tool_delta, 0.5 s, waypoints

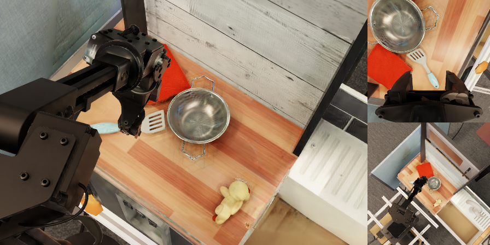R -61 569 304, -13 99 8, -37 2 -93, 51. Camera 660, 0 89 45, 100 0 0

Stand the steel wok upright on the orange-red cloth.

R524489501496499530495
